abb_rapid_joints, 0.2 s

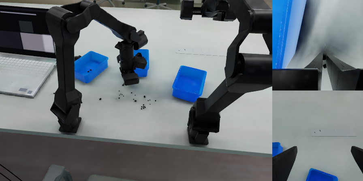R joints 0 70 74 -45 1 0, 351 -232 281, 76 -2 -65, -1 -100 1, 86. L joints -35 105 64 -49 0 35, 257 52 12, 0 0 -100, -94 -34 0, 4. Camera -341 -42 557, 70 6 -71, 10 -100 1
T_ROB_R: MoveAbsJ [0.0,69.7,74.2,-45.0,0.9,-0.2], vmax, fine, tool0;
T_ROB_R: g_MoveTo 85.7;
T_ROB_L: MoveAbsJ [-34.8,105.3,64.2,-48.9,-0.1,35.3], vmax, fine, tool0;
T_ROB_L: g_MoveTo 3.9;

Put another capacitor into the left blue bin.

T_ROB_R: g_MoveTo 85.8;
T_ROB_L: MoveAbsJ [-35.0,104.2,65.8,-51.6,-0.3,35.1], vmax, fine, tool0;
T_ROB_L: g_MoveTo 0.0;
